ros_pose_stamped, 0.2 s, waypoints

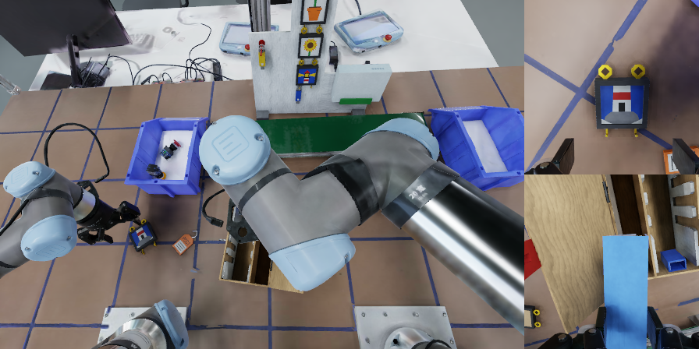R 348 -22 288, 11 -12 -99, 34 94 -8, 38. L 332 427 103, -14 -10 -99, 57 -82 0, 87. Camera 183 -26 814, 41 5 -91, -1 -100 -6
right_pose: {position: {x: 0.3482, y: -0.0217, z: 0.2883}, orientation: {x: 0.170, y: 0.982, z: -0.052, w: 0.066}}
right_gripper: {position: 0.0382}
left_pose: {position: {x: 0.3320, y: 0.4269, z: 0.1033}, orientation: {x: 0.951, y: 0.297, z: -0.081, w: 0.025}}
left_gripper: {position: 0.0874}

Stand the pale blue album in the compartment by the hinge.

right_pose: {position: {x: 0.2857, y: 0.0085, z: 0.2872}, orientation: {x: 0.073, y: 0.988, z: -0.133, w: -0.005}}
right_gripper: {position: 0.0266}
left_pose: {position: {x: 0.3321, y: 0.4270, z: 0.1034}, orientation: {x: 0.951, y: 0.297, z: -0.082, w: 0.025}}
left_gripper: {position: 0.0873}
